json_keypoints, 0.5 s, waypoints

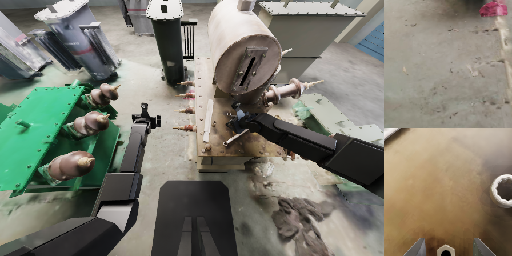R 531 -177 17, 49 37 -79, 60 -80 1, 32. L 601 278 -26, 83 12 -55, 3 -99 -16, 99. Base. Camera 219 26 497, 51 0 -86, 0 -100 1
{"right": {"points": [472.1, -221.4, 111.4, 515.7, -156.8, 16.5, 547.0, -198.1, 17.0]}, "left": {"points": [501.6, 263.7, 39.4, 603.0, 219.0, -35.8, 599.2, 336.3, -16.6]}, "base": [0.0, 0.0, 0.000]}

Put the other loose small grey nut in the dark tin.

{"right": {"points": [470.1, -220.7, 109.0, 513.1, -155.8, 14.0, 544.9, -197.5, 14.3]}, "base": [0.0, 0.0, 0.001]}
